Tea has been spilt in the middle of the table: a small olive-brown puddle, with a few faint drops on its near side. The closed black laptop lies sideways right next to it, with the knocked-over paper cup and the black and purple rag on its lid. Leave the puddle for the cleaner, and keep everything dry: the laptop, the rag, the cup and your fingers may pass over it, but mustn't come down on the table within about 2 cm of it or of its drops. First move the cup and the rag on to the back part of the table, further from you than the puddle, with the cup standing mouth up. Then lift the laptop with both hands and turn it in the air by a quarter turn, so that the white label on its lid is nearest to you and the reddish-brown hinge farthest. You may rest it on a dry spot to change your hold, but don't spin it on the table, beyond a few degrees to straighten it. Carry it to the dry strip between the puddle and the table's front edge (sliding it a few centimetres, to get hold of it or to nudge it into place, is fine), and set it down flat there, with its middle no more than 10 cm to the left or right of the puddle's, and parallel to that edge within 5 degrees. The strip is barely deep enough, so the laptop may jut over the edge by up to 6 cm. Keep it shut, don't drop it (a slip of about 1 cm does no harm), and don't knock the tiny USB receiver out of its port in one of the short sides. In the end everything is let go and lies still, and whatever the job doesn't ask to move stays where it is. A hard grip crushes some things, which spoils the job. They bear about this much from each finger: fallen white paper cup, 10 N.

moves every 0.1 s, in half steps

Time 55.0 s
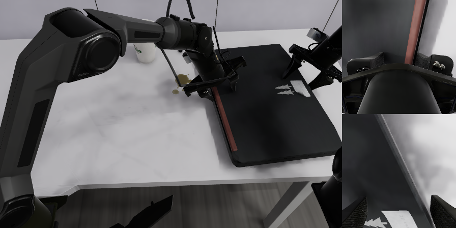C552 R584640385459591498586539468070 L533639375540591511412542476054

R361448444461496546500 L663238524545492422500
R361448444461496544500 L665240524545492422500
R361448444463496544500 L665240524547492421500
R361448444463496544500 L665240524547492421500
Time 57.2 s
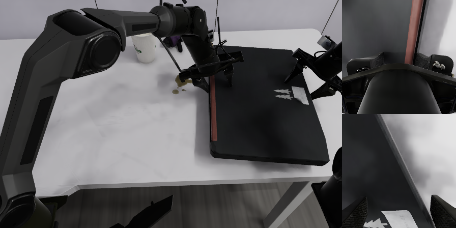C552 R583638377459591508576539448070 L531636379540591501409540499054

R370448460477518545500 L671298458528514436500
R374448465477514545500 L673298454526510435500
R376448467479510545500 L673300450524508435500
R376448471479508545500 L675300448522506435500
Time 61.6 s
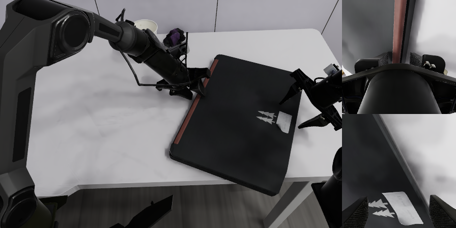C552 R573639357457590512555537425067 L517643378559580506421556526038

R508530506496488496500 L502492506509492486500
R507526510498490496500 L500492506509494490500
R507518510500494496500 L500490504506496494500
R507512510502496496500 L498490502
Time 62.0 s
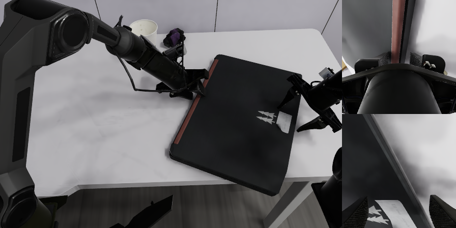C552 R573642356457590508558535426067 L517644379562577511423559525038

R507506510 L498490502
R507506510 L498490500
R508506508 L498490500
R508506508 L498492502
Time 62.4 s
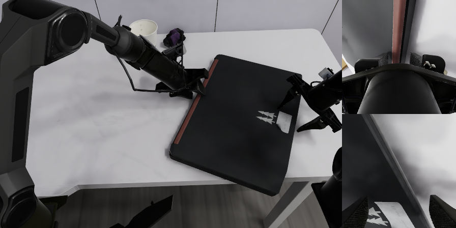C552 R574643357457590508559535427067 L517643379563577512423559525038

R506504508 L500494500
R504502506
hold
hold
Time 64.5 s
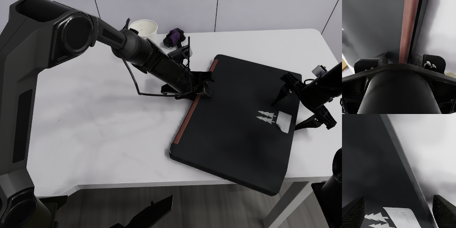C552 R571643359459591509561535429075 L520644378562577513423557526039

R423462512492508528500 L636398362486546473500
R417456513492508532500 L647382352486550469500
R417452513492508532500 L651372353486550465500
R415450515494508534500 L653364353488552463500
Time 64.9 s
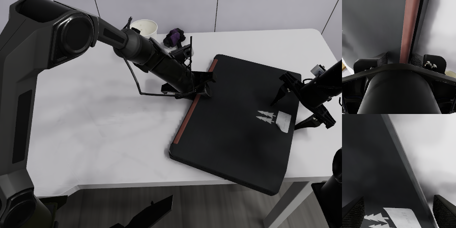C552 R571643359460591508561534429076 L520644378560579514421555527040

R415446513494508534500 L655358355488552461500
R417442513494508536500 L655354355488552459500
R417438513494510536500 L655352353486550459500
R417436513494510536500 L655350353486550459500
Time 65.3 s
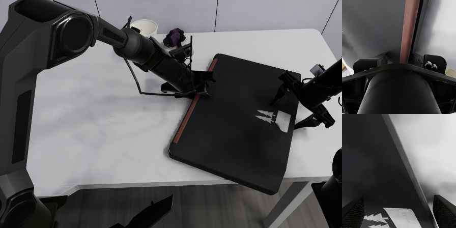C552 R571643360460591508561534429076 L520643378559579515421554528040

R419432511494510536500 L653348353486550461500
R419430511494510536500 L653346351486550461500
R421428511494510536500 L653346351484550461500
R421426511494510534500 L653346351484550461500
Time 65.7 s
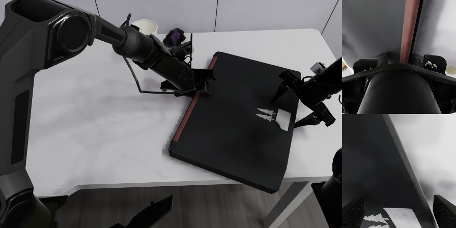C552 R570642360460591509562534429076 L520641378559579515420554528040

R421428509494510534500 L651348351484550461500
R421428509494510536500 L651350349484550461500
R421432509494510536500 L651354349484550461500
R421434509494510536500 L651356349484550461500
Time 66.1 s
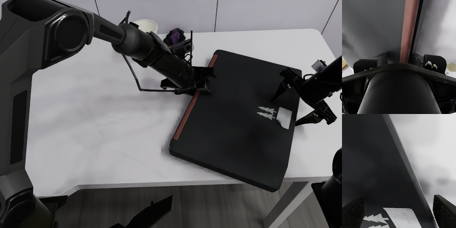C552 R571641360460591509562534429076 L520640379559579515421554528040

R421436509492510536500 L651358349484550461500
R421436509492510536500 L651358349484550461500
R421438509492510536500 L651360349484550463500
R419438507494512536500 L649360348484550463500
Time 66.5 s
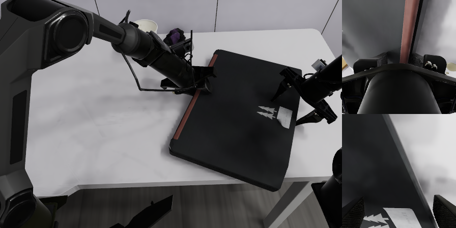C552 R571640360460591509562534429076 L520640378559579515421554528040

R419438507494512536500 L649360350484550461500
R421440509494510536500 L651360351484550461500
R421440509494510536500 L651362351484550461500
R421440507494512536500 L651362351484550461500
R421442507494512536500 L649364350486550463500
R420442505494512536500 L649364352486552463500
R420444501492516534500 L647366352486552465500
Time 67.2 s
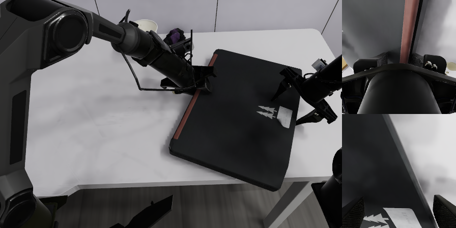C552 R571640361460591509562534429076 L520639379559579515421554528040

R420446499492518534500 L645368352486552465500
R420446497494520534500 L641372352486554467500
R420448499494522534500 L639376354484554467500
R420446501496524534500 L635378356484556469500
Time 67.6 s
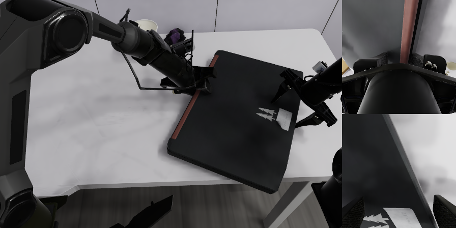C552 R570640358461591510560534427076 L520639378559580513421553531040

R420446503498526534500 L633380356484556469500
R420444503498528534500 L629386353484558469500
R420444503498530532500 L627392351482558469500
R422444505500532532500 L625396347480560469500
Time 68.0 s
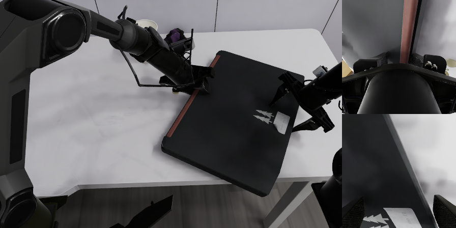C552 R568640355462591513555534424076 L519639378559580510423553536040

R423442508502534532500 L623402345478562471500
R425442512502534532500 L621404343476562471500
R427440518504534532500 L620408339474564472500
R429438522506536532500 L618408335474564472500
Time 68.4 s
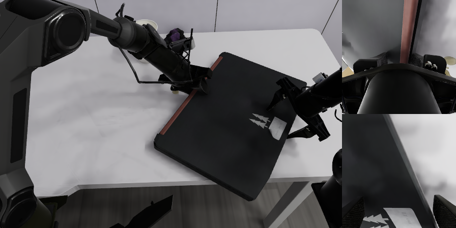C552 R565640351463591516548534419076 L518639377559580505426552542040

R430436526508536531500 L616410332472564472500
R432432532512536531500 L614412328472564472500
R434430540514538531500 L612414326469564474500
R437426546516538531500 L610416324467564474500
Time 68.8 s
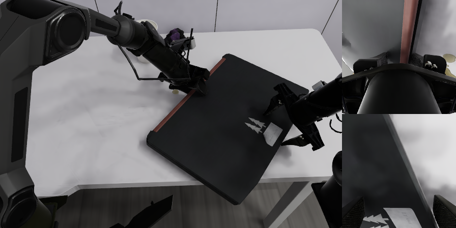C552 R561640347464591520541535415076 L517639377559580500430552549040

R439422555518538529500 L609418322465562474500
R442420561520538529500 L607420320465562476500
R446416569522538529500 L607420318463560476500
R449414577524536529500 L607422318463560476500
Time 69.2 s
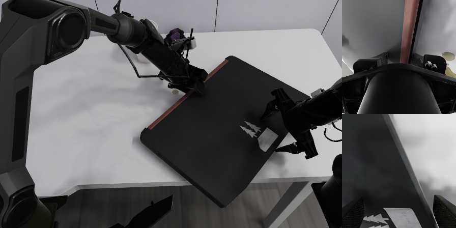C552 R558640343465591523534535413076 L516639377559581496434551554040

R451410583526536528500 L605422318461558476500
R455408592529536526500 L605422318461556478500
R456406596531536526500 L605422316461556478500
R460406600533532524500 L605422316461556478500
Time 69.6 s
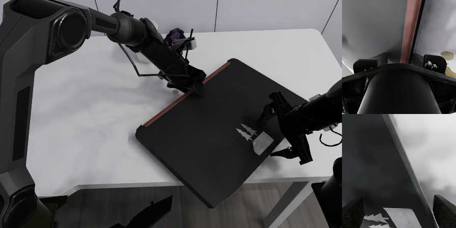C552 R555640340465591523528534410076 L516639376558581494436551557040

R466404606537532522500 L605422314459554478500
R468402610539530520500 L605422316459552478500
R469402614539530520500 L605420316459552478500
R473402619539528520500 L605420318459550478500
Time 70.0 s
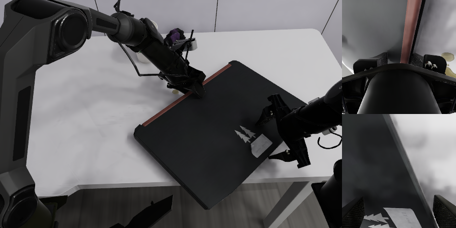C552 R554640339465591523526533409076 L515640376558581492437551558040

R475402621539528520500 L605420320459550478500
R475402623541526520500 L605418320461548476500
R475402623541528520500 L605418320461548476500
R475402623541526520500 L605418320461548478500
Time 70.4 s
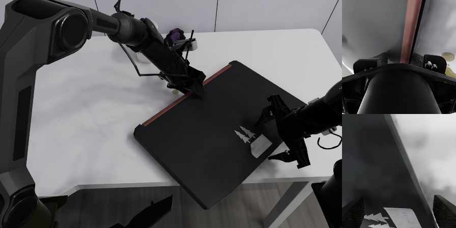C552 R553640338465591523526533409076 L516640376558581491437551559040

R477402623541528520500 L605420320459548478500
R477402623541528520500 L605420320459548478500
R477402623539528520500 L605418320459548478500
R477402623539528518500 L605418320459548478500
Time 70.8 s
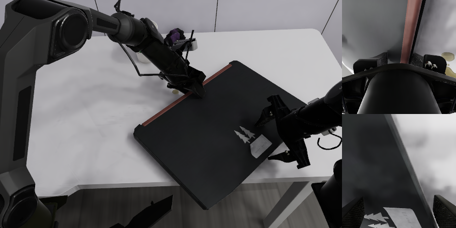C552 R553640338465591523527533409076 L516640376558581491438551559040

R477404623539528518500 L605420318459548476500
R477404623539530520500 L607420318459546476500
R475408621539528520500 L607422318459546476500
R475412619537528520500 L609426316459544474500
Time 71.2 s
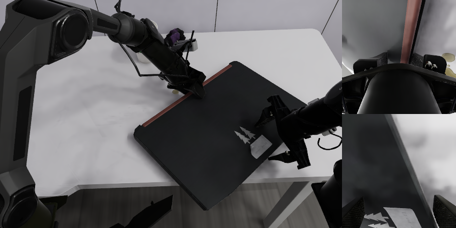C552 R553640338464591522527533409076 L516640376558581491438551559040

R473418615535526518500 L609430316459544474500
R471424613533526518500 L607432316457544473500
R468424610533524520500 L609432316457546475500
R464426608531522522500 L607432316457546475500
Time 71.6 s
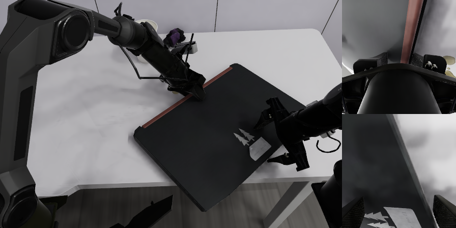C552 R553641337464591521527532409076 L516642375559580491438551559040

R460424606531520524500 L607430316457546475500
R456424606531520526500 L607428316459546476500
R452422605528520528500 L607428316457546475500
R448420603528518528500 L607428314457546475500
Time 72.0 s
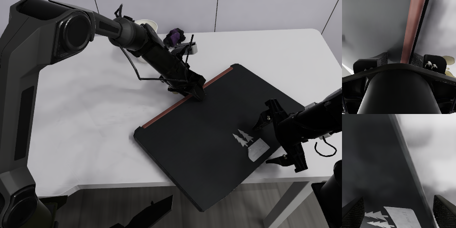C552 R552643337463590522528533410076 L516643376559580493438551560040

R452422599526520528500 L601438314455546477500
R452426593524518527500 L595446313455546479500
R455432586521516523500 L586458327455542483500
R459440578519516521500 L575468340459540488500
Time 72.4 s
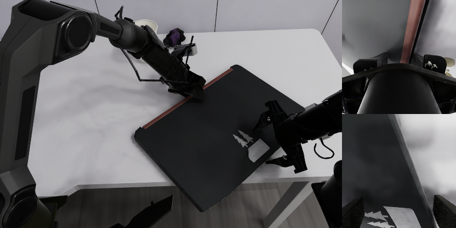C552 R553643337464591523527533410076 L516644376559580493438551559040

R466450566517514517500 L562476361463536490500
R471462554513512515500 L551488383466530494500
R478472541509510511500 L538498406470526496500
R484484529506510506500 L524506429474520498500
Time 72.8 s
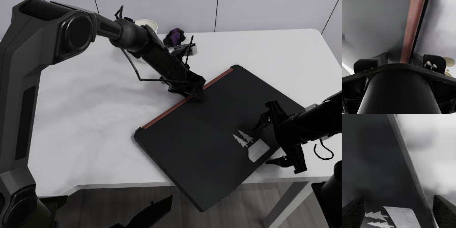C552 R553643337464590524527534410075 L516644376559580492438552559039

R500500500500500500500 L500500500500500500500
R500500500 L500500500
R502490498 L502502494
R502488498 L504502492
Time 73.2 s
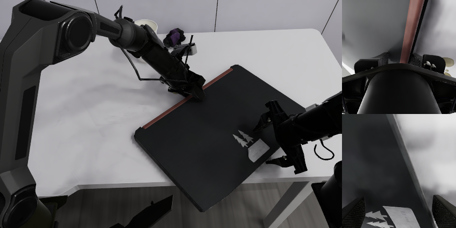C552 R553643337465591524527534410074 L516643376559580492438552559038

R502490498 L504502492
R498494498 L504502492
R496494500 L504502492
R496494500 L504502492
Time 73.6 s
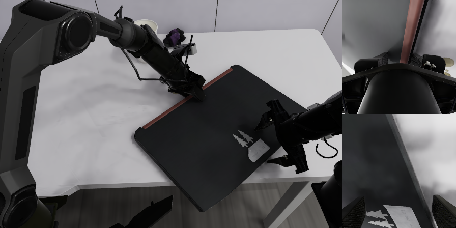C552 R553643337465591524526534410074 L516643376559580492438552559038

R494488498 L496498496498504500500
R494484496502502502500 L490494497498506500500
R494476496 L488484503
R494470498 L485474509
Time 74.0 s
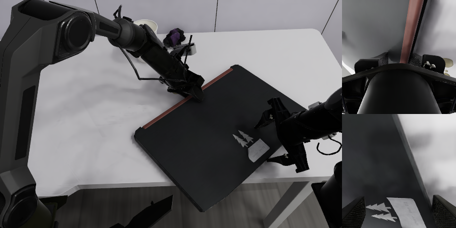C552 R552640337464590526525535410074 L515643376559580490439553559038

R496464500 L487466513
R500462498 L489460517
R500464498 L491460516
R502468496 L491466516
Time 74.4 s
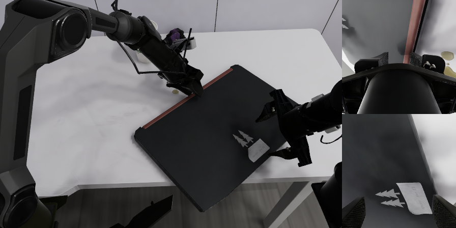C552 R552634337464590525524535410074 L515638376559580488440554560038

R500480496 L491476514
R500490498 L493484514
L493490514
L493492514
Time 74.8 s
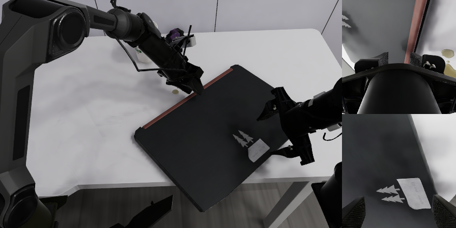C552 R552632337464590525524535409074 L515637376559580488440554559038

L493492514
L493492514
L495492510
L496496506
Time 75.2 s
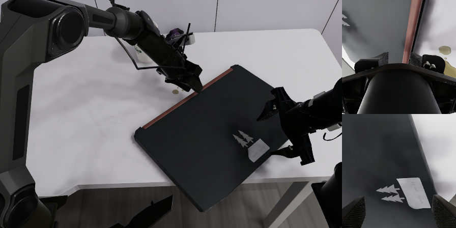C552 R552632337464590525525535409074 L514636377559580489440553560038

hold
hold
hold
hold
R503508490500482492486 L504502496502498500540
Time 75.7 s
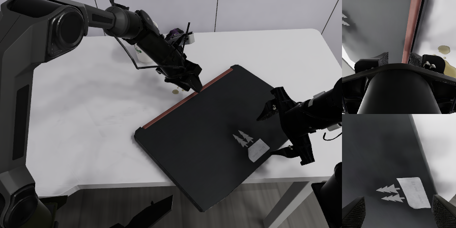C552 R552632337464590524525535410070 L514636378559580489440553560045

R505518478503464484486 L508504492504498498540
R508522470508440474493 L510506495506498498528
R508522468514424471500 L510508493508498498508
R512524467514416467500 L511506491508500498500
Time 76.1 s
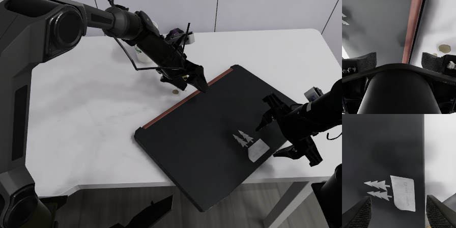C552 R552633333467592520556536425060 L514636378560580492440551561080

R514522469516412465500 L511506491508500498500
R518522471516412465500 L511506491508500498500
R519520475518412465500 L511506491508500500500
R519518479518412467500 L511506491508500500500
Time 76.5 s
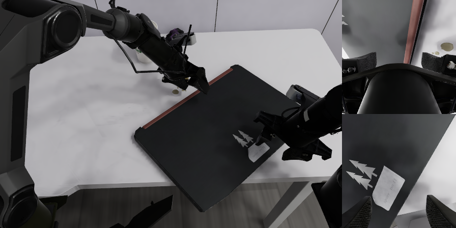C552 R554636329475596516589529465060 L515636377560580495440549563080

R519518483518412467500 L509506490508500500500
R521518485516410467500 L507508490508500500500
R521516489518410465500 L506508492508500500500
R521514491518410465500 L506508492510498501500
